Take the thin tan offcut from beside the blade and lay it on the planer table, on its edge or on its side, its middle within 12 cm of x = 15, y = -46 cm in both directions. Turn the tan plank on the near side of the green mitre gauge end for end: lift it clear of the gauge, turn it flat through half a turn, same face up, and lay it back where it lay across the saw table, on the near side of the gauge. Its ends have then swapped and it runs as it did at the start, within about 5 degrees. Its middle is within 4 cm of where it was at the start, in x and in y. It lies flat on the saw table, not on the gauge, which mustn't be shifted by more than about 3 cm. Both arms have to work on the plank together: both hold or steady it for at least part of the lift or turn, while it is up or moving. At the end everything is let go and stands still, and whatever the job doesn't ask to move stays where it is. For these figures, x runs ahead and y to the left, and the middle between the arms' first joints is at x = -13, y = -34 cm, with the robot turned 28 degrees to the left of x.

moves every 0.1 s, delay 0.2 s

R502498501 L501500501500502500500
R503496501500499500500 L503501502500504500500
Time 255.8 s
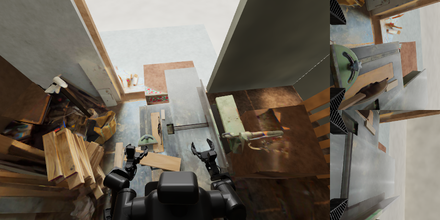C560 R556757341478526594597500523106e587733196 L446759331506558582600499493105e430748210

R507490503500497500500e526494507 L505502504499508501500
R510486505500496500500e532493509 L507503506499511502500e461486510
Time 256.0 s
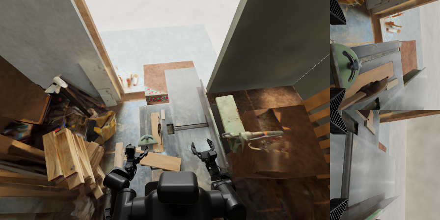C560 R557757341478526594597500523106e588733196 L446759331508558581600499491105e428747210

R514483506501495498500 L508503509499514502500e451479514
R515481507501495499500 L509506508498516502500
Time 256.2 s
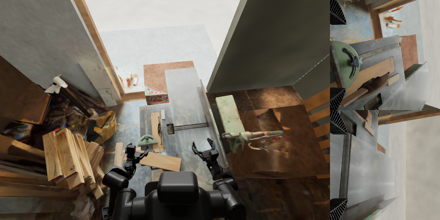C560 R558755341475526593597501525106e593732198 L448759332513558580599499484105e423746212

R517478508501495499500 L511505509498517502500
R518477508501495499500e522495511 L511504510498517503500
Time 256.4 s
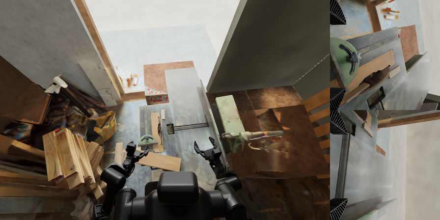C560 R560752342471526592596501529106e597731199 L450760333522559578596500473105e414741214

R518477508501495499500e522494512 L511504511499518503500e464474525
R518478508501495498500 L511504511499518503500e467473525
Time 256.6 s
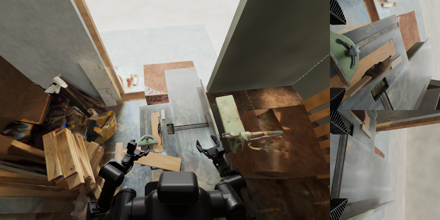C560 R563748344468526591594501533106e600731201 L453761335531561573592500461105e406737218

R517481508501496499500 L510506509498517503500
R515484507501496499500 L511504510498517502500
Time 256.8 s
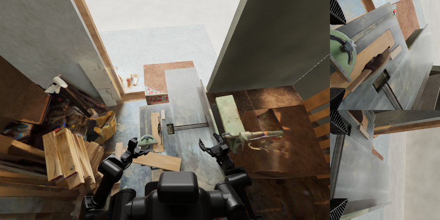C560 R566743345464526590593501537106e604730204 L456762337540562568586501449105e399732223

R511489505 L511504510499517502500
R508493503 L510504511499517503500
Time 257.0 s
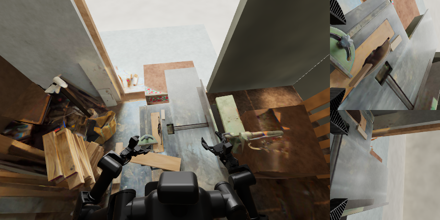C560 R569739346461526588592501540106e607729206 L459763339547563561578502438105e394727229

R503497501 L511505510498518503500
L511504511499518502500
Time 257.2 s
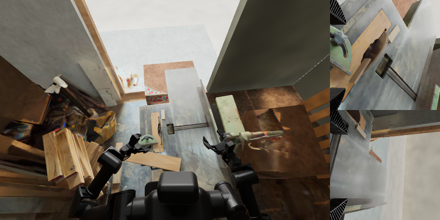C560 R571738347460525588591500541106e608729207 L461763341554564554570502428105e390723235

L511504511499517502500
Re506496502 L511505511499517503500
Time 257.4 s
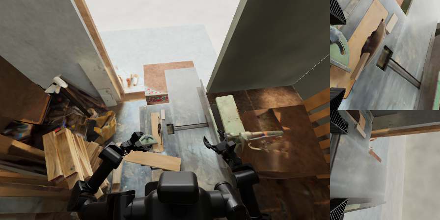C560 R572737347460525588591500541106e608729207 L464764342560566545559502419105e389720241

Re506496502 L512505511499517502500
L512507510499517502500
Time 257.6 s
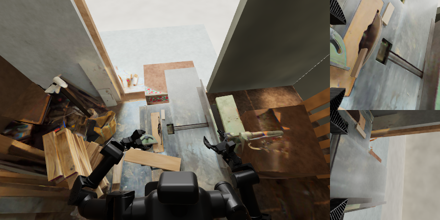C560 R571737347460525588591500541106e609729207 L466766344564567537548502412105e389719247

L511513509499515502500
L510516507499513501500
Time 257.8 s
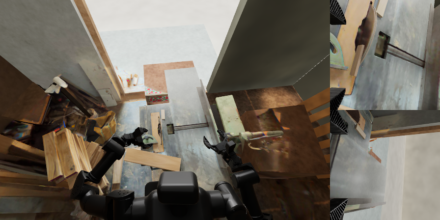C560 R571737347460525588591500541106e610728207 L469767346568569527536501407105e390720253

L507513504499508501500
L504512503499505501500
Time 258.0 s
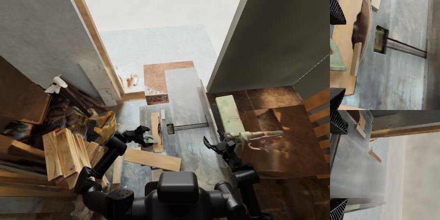C560 R571737347460525588591500541106e610728207 L471769347569569519526501403105e393720258

L504511502500504500500
L503511501500503500500
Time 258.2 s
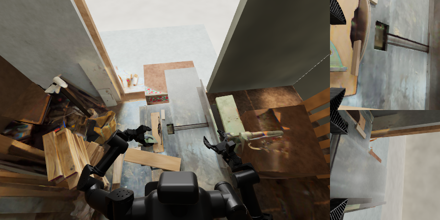C560 R571737347460525588591500541106e610728207 L472772348570570515521501402105e394721260

L502509500499503501500
L502507501499503501500
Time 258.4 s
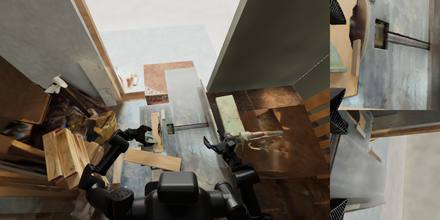C560 R572737347460525588591500541106e610728207 L473774348570570513518501402105e396722262

L502503502
Re505497501 L501504501500501500500
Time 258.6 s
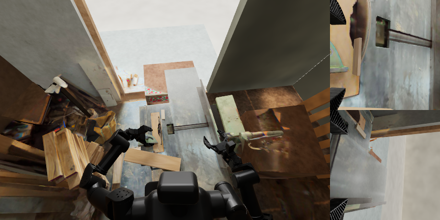C560 R572737347460525588591500541106e610728207 L473776348570570511516500401105e396723263

Re505496501 L501506500500502500500
L501507500
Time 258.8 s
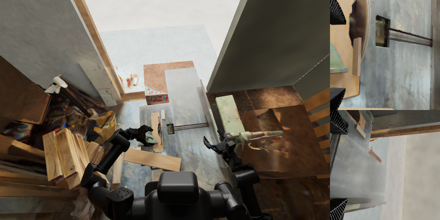C560 R572737347460525588591500541106e610728207 L474777348570571510515500401105e397723263

L501505501500501500500
hold
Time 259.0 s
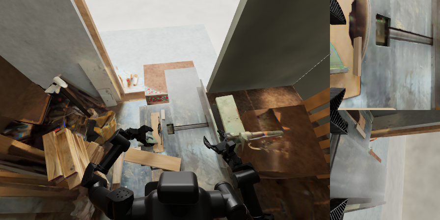C560 R572737347460525588591500541106e611727207 L474778348570570509513500401105e397723264

hold
hold
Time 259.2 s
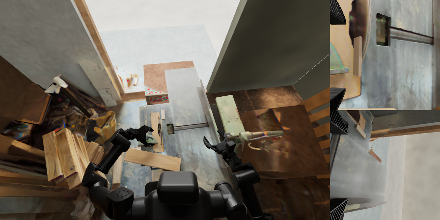C560 R572737347460525588591500541106e611727207 L474779348570570509513500401105e398724264

hold
L503503500
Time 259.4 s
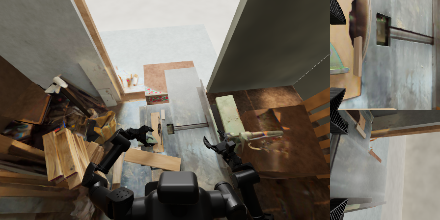C560 R572737347460525588591500541106e611727207 L474779348570570509513500401105e398724264

L506506500500501500500
L512511500
L516516501
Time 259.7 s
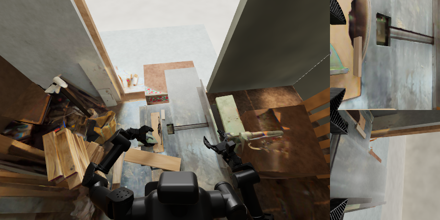C560 R572737347460525588591500541106e611727207 L475779348570571509513500401105e398724264

L518517501
L517517500
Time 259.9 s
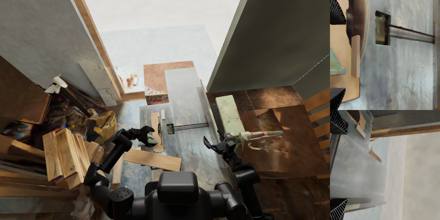C560 R572737347460525588591500541106e611727207 L477781349570571508512500401105e399725265

L512513500
L509510500
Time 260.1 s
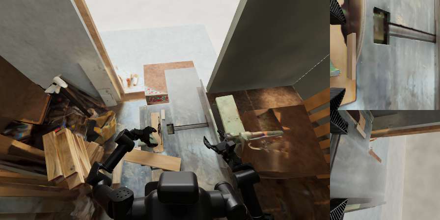C560 R572737347460525588591500541106e611727207 L480785349570570508512500401105e402727266

L505507500
L503505499
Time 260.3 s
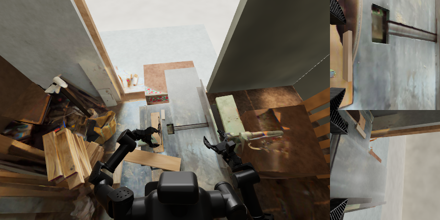C560 R572737347460525588591500541106e611727207 L484788349571570508512500401105e404729267

L501503500500500500460
L500502499500500500460
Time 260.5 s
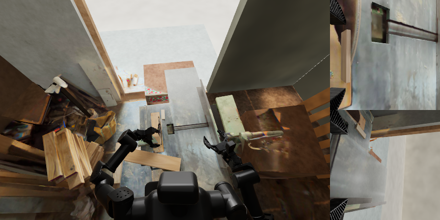C560 R572737347460525588591500541106e611727207 L485789349571570508512500401105e405729267

L500501499500500500460
L501501499500500500460
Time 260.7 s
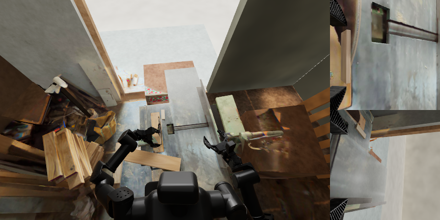C560 R572737347460525588591500541106e611727207 L485789350571570508512500401096e405729267

L501500499500500500460
L500500499500500500460
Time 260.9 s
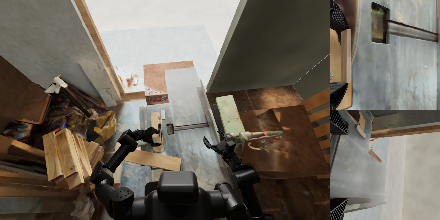C560 R572737347460525588591500541106e611727207 L485789350571570508512500401090e405729267

L499496499
L498492499
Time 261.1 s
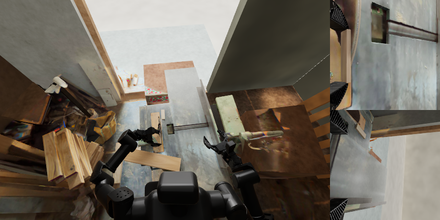C560 R572737347460525588591500541106e611727207 L485789350570570508512500401090e405729267

L497479499
L496467500
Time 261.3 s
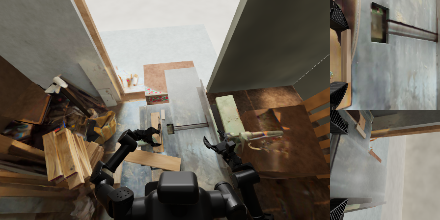C560 R572737347460525588591500541106e611727207 L485788349570571508511500401090e405729267

L497455503
L498451502
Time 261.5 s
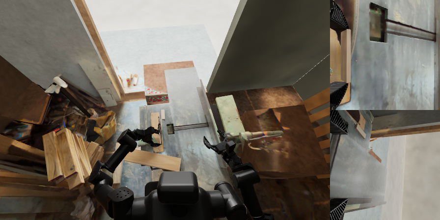C560 R572737347460525588591500541106e611727207 L484784348570571508512499401090e403728267

L500460502
L500473502
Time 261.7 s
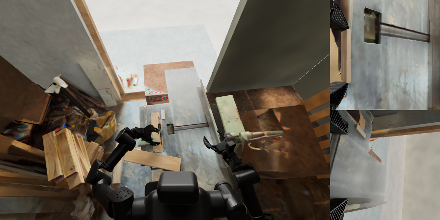C560 R572737347460525588591500541106e611727207 L484775348570571508512499401090e401725268

L500487501
L499495501
